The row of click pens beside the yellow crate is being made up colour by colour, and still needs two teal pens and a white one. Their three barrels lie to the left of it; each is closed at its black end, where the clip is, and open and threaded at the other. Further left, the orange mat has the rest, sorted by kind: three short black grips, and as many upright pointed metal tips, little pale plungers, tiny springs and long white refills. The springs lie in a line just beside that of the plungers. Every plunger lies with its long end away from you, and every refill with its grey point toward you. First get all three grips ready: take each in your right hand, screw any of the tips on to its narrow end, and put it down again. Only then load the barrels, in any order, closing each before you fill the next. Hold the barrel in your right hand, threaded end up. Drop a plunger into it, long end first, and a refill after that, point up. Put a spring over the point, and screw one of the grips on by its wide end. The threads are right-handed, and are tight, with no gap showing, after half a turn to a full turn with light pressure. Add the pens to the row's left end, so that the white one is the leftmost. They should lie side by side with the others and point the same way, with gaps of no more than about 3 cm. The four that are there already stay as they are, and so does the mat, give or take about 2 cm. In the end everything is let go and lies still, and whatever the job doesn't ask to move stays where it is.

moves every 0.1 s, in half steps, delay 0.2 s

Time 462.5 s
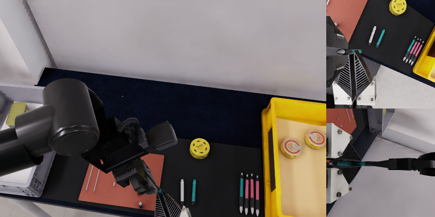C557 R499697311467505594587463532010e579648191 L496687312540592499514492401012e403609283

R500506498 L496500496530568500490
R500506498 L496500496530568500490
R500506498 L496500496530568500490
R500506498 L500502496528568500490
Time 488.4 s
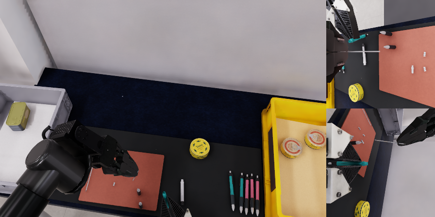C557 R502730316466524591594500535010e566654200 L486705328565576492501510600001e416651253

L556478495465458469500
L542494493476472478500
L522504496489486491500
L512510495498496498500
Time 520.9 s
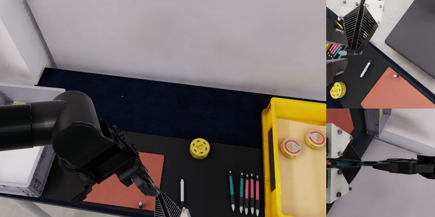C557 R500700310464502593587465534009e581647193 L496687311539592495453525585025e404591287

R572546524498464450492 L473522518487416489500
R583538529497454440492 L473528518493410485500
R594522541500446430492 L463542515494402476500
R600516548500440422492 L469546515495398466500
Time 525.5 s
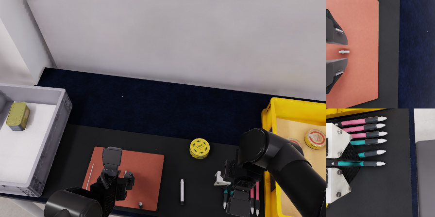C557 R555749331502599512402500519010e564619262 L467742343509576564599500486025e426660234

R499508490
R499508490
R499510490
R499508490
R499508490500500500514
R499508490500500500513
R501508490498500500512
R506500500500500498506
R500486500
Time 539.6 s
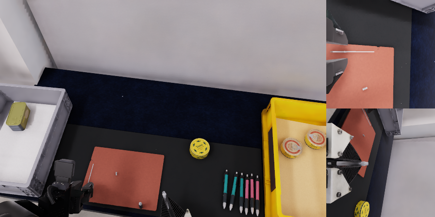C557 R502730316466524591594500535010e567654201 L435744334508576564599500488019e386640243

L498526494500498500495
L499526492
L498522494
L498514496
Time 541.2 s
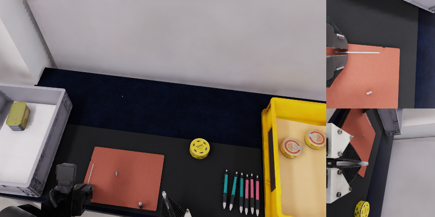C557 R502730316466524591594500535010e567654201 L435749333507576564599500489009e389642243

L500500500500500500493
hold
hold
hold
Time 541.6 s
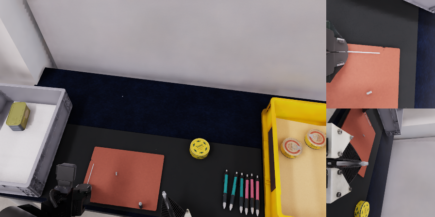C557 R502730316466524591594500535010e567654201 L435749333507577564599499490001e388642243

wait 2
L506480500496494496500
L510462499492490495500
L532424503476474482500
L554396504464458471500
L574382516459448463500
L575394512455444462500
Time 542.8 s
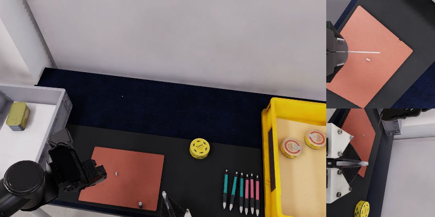C557 R502730316466524591594500535010e567654201 L459720329521597514572475565001e397643252

L577446510440426453500
L581446507438426453500
L581446507438428453500e554510518
L583446505438428453500e545508510
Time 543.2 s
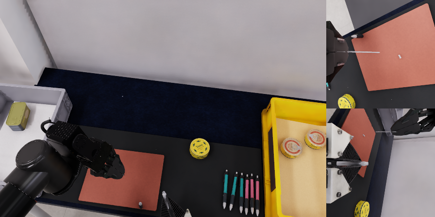C557 R502730316466524591594500535010e567654201 L477709329552585491521498598001e411648255

L573458506444434458500
L574464502451440460500
L558484495464456471500
L545494490474472480500
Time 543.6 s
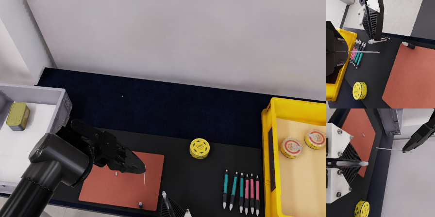C557 R502730316466524591594500535010e567654201 L492702330578562492482535592001e421651255

L526502494487486489500
L514508495498496496500
L502506498
hold
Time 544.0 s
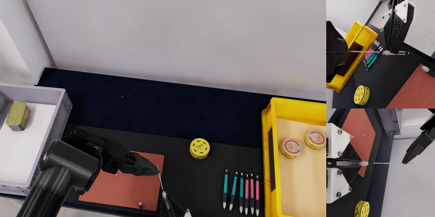C557 R502730316466524591594500535010e567654201 L497703328583556494476544587001e426654252

hold
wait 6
L502504500
L502508500
L502510498
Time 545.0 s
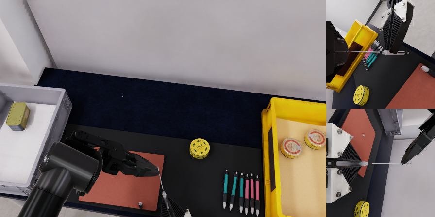C557 R502730316466524591594500535010e567654201 L497703328583556494476544587001e427654252

L504510496
L504510496
L503510494
L503514494
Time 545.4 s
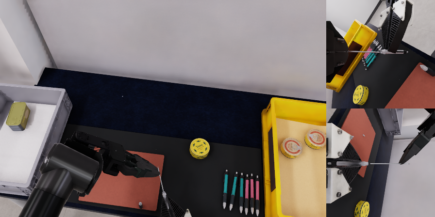C557 R502730316466524591594500535010e567654201 L498704328583556495476543587001e427654251

L505516492
L505524488
L507532483
L508542479
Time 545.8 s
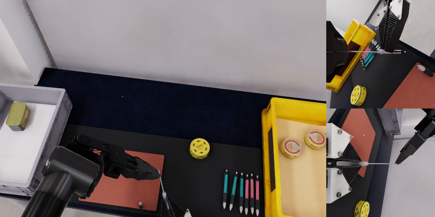C557 R502730316466524591594500535010e567654201 L498707326583556495476543587001e427655250

L510546477
L508546477
L508544477
L505526486
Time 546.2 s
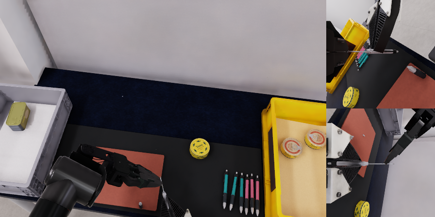C557 R502730316466524591594500535010e567654201 L499715323583556495476543587001e428656247

L503510492
hold
hold
L502500500500500500526
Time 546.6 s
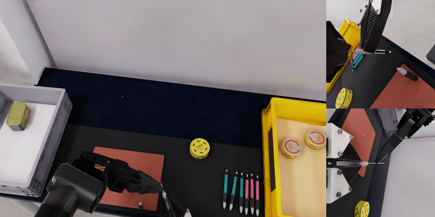C557 R502730316466524591594500535010e567654201 L500719321583556495476544587001e429657246

L502500500500500500526
L490490501502504502521
L478480504504506506509
L453482514526530524500
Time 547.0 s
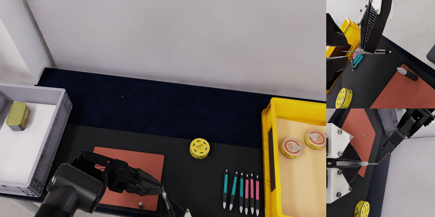C557 R502730316466524591594500535010e567654201 L500718321583556494477543587023e427656247

L442488523545552540500
L438490531556566550500
L442494527558570551500
L442504529559572553500
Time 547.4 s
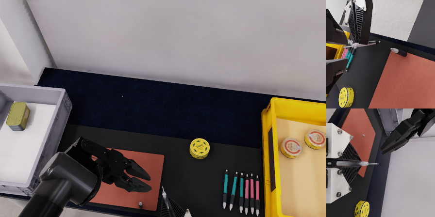C557 R502730316466524591594500535010e567654201 L487716326559580490504509599025e418651253

L442512527559572553500e443458537
L444524531559572555500e448460532
L442536533561572557500
L454550530559574553500
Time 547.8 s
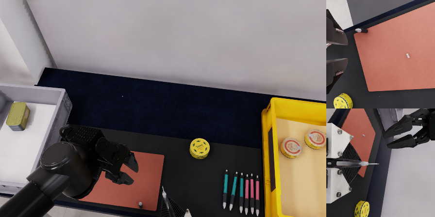C557 R502730316466524591594500535010e567654201 L474720333521597510555480581025e409645259

L450562530557572556500
L452568528555568554500
L454574524550566552500
L457568520542554543500
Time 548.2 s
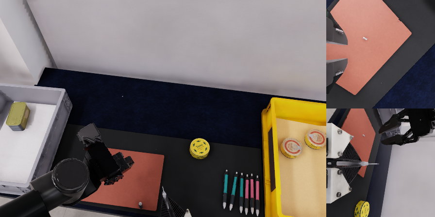C557 R502730316466524591594500535010e567654201 L465731341498588547593484533025e405642260

L463562515533542535500
L477542510518522521500
L492532497502506506500
L496512502e507510491
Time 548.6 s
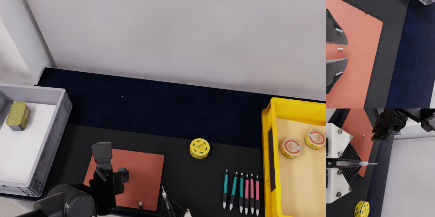C557 R502730316466524591594500535010e567654201 L460742343496577564600500507025e406644259

L496504500e503508492
hold
hold
hold
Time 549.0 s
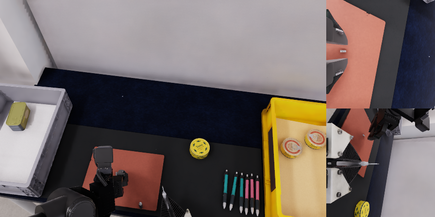C557 R502730316466524591594500535010e567654201 L459743344496577564600500507025e407645258

L498506502502498502486
L498514502502498502486
L496522500500498500489
L494524500
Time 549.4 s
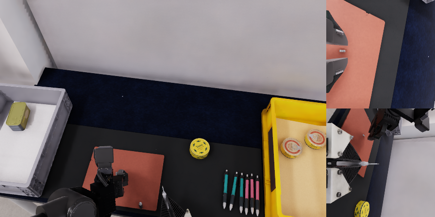C557 R502730316466524591594500535010e567654201 L460745344495576564600500508015e409646258

L496522500
L498518500
L498514500
L498508500
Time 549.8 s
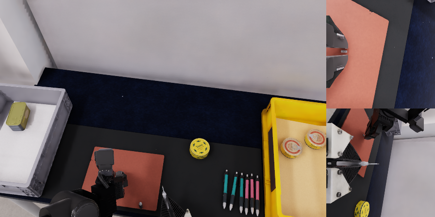C557 R502730316466524591594500535010e567654201 L459748344495577564600499508013e411647258

L498504498
hold
hold
hold
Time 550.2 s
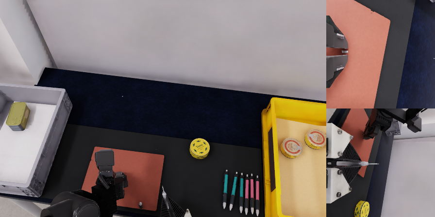C557 R502730316466524591594500535010e567654201 L459749344495577564600500508013e412647258

hold
L498500500500500502495
L498500500500500502495
L500500500500500500495
L500500502500500500495
L500500502500500500495
hold
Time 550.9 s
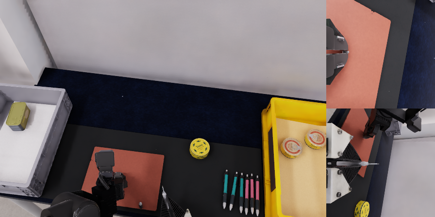C557 R502730316466524591594500535010e567654201 L459749344495576564600500508004e412647257

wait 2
L498500500500498500508
hold
L504480498496494494500
L510460495489486491500
L531430487470464472500
L553408480454444454500
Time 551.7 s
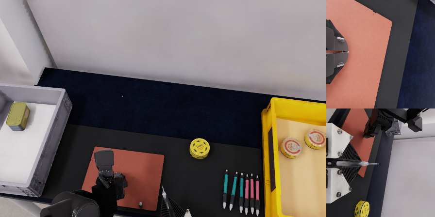C557 R502730316466524591594500535010e567654201 L459747342493579560599498514004e411646258

L563400489449432444500
L561414485445430442500
L559432481443428442500
L555446481441428445500e540518495
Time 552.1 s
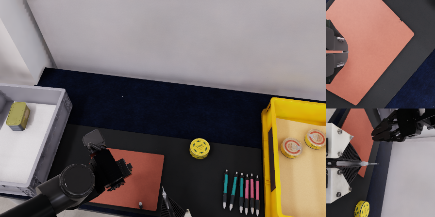C557 R502730316466524591594500535010e567654201 L472729336510598519572479567004e412645260

L553456480439426445500e541520491
L550458478439426443500
L546458478439426445500
L550458478439426445500
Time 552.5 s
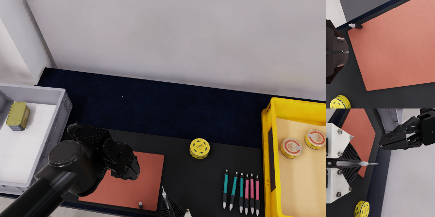C557 R502730316466524591594500535010e567654201 L484719331547588492521498598004e419649258

L550466476444434448500
L548472474448440454500e523526460
L540488479463456467500e519522462
L533500481476470478500
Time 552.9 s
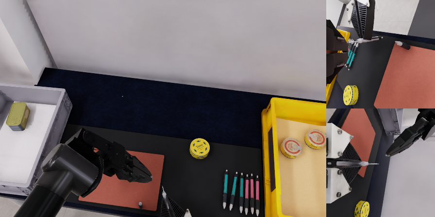C557 R502730316466524591594500535010e567654201 L494712326576564490485533593004e424653253

L523508486487484487500
L511510491496496496500
L504506498
hold
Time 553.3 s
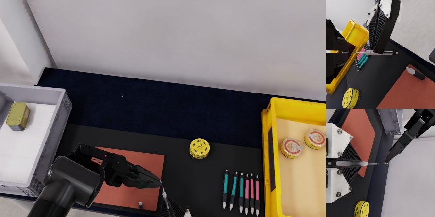C557 R502730316466524591594500535010e567654201 L499713323583555494477544587004e427656248

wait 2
L502502500
L504502500
L504506498
L504510498
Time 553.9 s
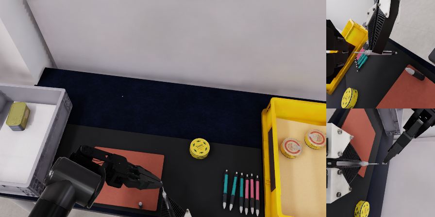C557 R502730316466524591594500535010e567654201 L499714323583555494477544587004e428656248

L502510496
L502508496
L500506496
L502508496
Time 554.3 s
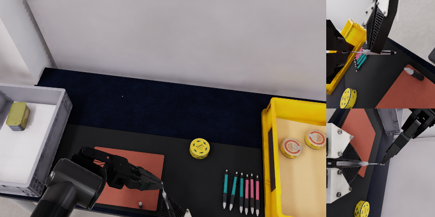C557 R502730316466524591594500535010e567654201 L500715323583555494477544587004e428656248

L502508494
L502510494
L499512492
L499512492
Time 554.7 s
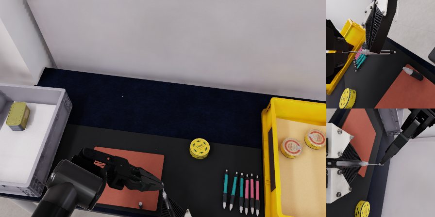C557 R502731316466524591594499535010e567654201 L500716322583555495477543587004e428656247

R498496500 L500500500500500500500
R498494502 L500500500
R498494502
R498496500 L498500498
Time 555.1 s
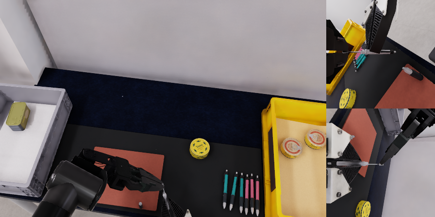C557 R502730316466524591594500535010e567654201 L501716322583555495477543587004e428656247

L498498498
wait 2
L498502498
L496496500
L496490502496500500500
L495486506
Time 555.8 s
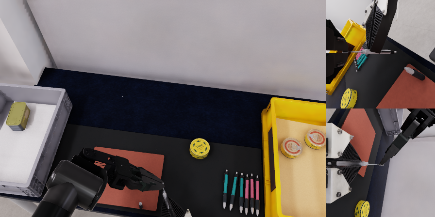C557 R502730316466524591594500535010e567654201 L501716322583555495477543587004e428656247

L493484509
R502506500 L494492504
R502506500 L498498502
R502504500
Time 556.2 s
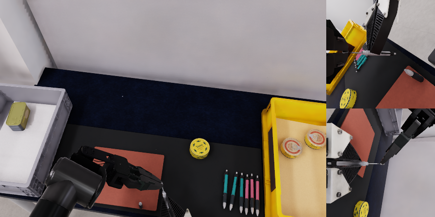C557 R502729316466523591594500535010e567654201 L499714322583555494477545586004e428656248

R502504500
R502504500
hold
hold
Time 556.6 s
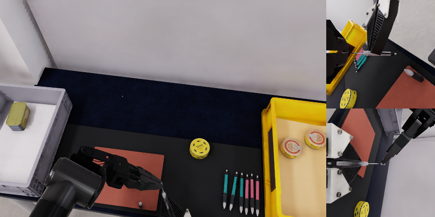C557 R502730316466524591594500535010e567654201 L500714322583555493477545586004e428656248

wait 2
L500502502
L500504502
L500506502
L502504500
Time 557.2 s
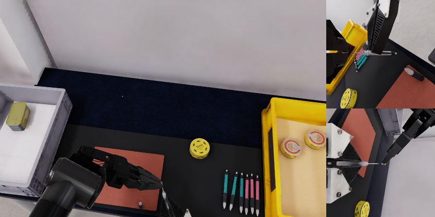C557 R502730316466524591594500535010e567654201 L499715322583555494477545587004e428656248

L504504498
L504504498
L504506496
L503508494
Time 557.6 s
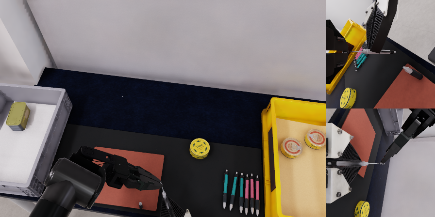C557 R502730316466524591594500535010e567654201 L499716323583555494477544587004e428656248

L505510494
L505510494
L505508494
L503508492
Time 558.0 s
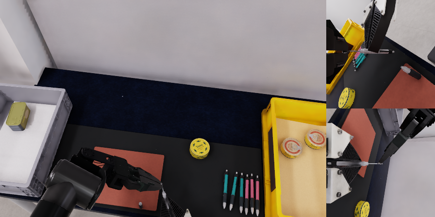C557 R502730316466524591594500535010e567654201 L499717322583555494477544587004e428656248

L503506494
L504504496
L504502498
L506500498
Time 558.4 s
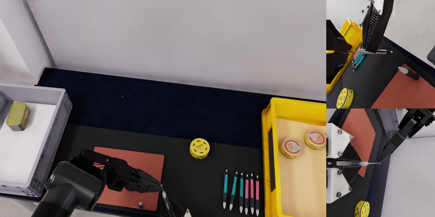C557 R502730316466524591594500535010e567654201 L499718322583555494477544587004e428656247

L504500498
hold
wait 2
L502500498500500500522
L502500498500500500522
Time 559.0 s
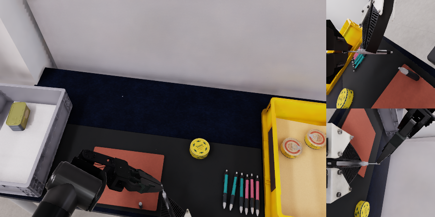C557 R502730316466524591594500535010e567654201 L500718322583555494477544587004e428656247

L500498500500500500518
L498498502500500500507
L490488501502502502500
L480478502502504504500
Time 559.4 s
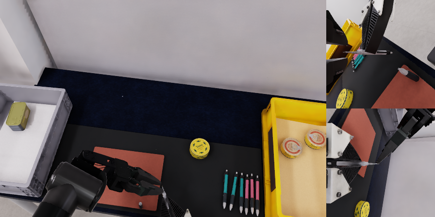C557 R502730316466524591594500535010e567654201 L500718321583555494477545587024e427656247

R522488494 L467480495518530521500
R543478490 L465488489531554536500
R564466479507498491491 L469486490542568543500
R570460470517496483491 L473492486544572547500
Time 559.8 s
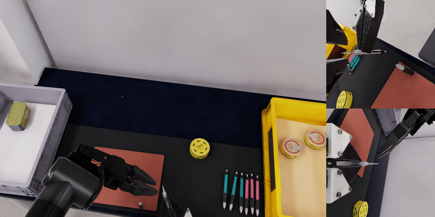C557 R504726316466522591594501535010e570652200 L494715320573567485489533594024e423654250

R562452467524494480492 L473498484544574549500
R556454467528494478492 L474502482544576547500e462456551
R542460470528494478492 L477516484540570543500e468458547
R532466473526496478492 L475530490535562541500
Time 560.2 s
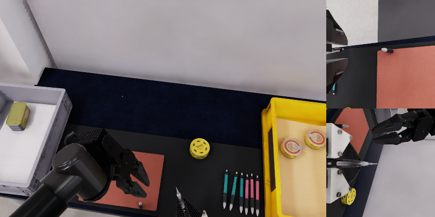C557 R516714310464509593591480537009e579649197 L487716317532593483539504592025e417647259

R519478482519496484492 L485548489527552534500
R513488489511498489492 L485560491522542528500
R510498495505500494492 L487570493518530519500
R506500498 L494572495511522513500e515496511
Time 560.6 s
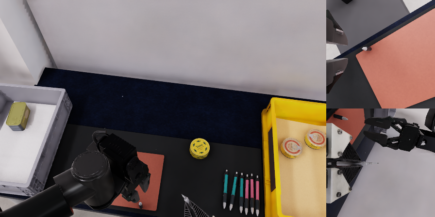C557 R519709307463501593588467535010e581648196 L484726315506600496567499574025e415644264

R502504498 L492552497507512509500e513492515
L494530500505508508500
L496512502
L498504502
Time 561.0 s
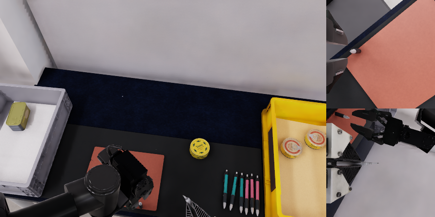C557 R520710307463501593587466535010e582648196 L483735314501600500573500568025e417643265

L498498504
L498498504
L498498504
hold
hold
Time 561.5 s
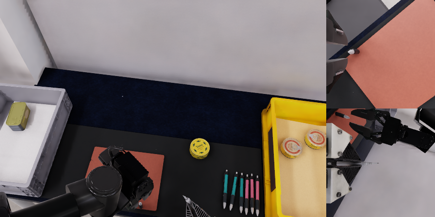C557 R520710307463501593587466535010e582648196 L483735314500600500573500568025e418643265

hold
L498512502500500500496
L496524502
L496534500
L498538498
L498534494
